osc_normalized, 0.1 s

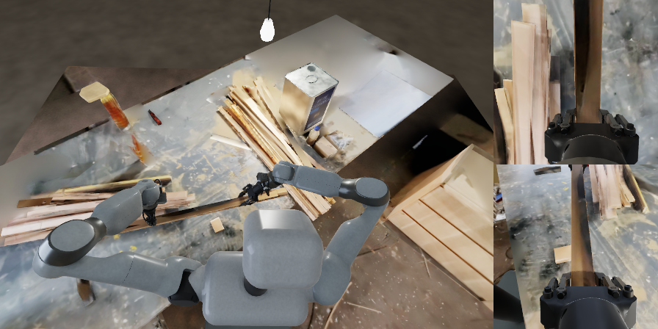R 400 59 147, -15 63 -76, 97 25 1, 43. L 295 466 149, -3 16 -99, -97 -25 -1, 43. Camera -86 39 1273, 53 -1 -85, 1 -100 2

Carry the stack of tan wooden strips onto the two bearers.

[-0.008, 0.029, -0.001, 0.001, -0.001, 0.012, 1.00, -0.029, 0.024, 0.002, 0.001, 0.001, 0.007, 1.00]
